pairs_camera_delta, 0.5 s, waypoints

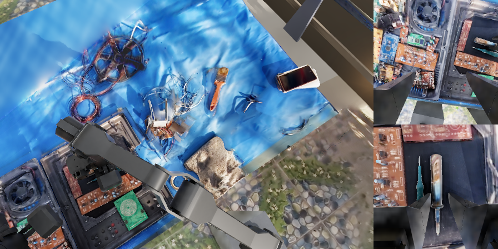R -265 126 756, -24 42 88, -46 -84 28, 29. L -363 264 567, -13 15 98, 73 -65 19, 86. Camera 777, 0 -34 -94

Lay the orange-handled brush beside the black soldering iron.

R: position x=+1 y=-19 z=-46 rotation rx=+1.7 ry=-2.9 rz=+1.8 grip=+10 | L: position x=+0 y=+0 z=+0 rotation rx=+0.0 ry=+0.1 rz=+0.0 grip=-1
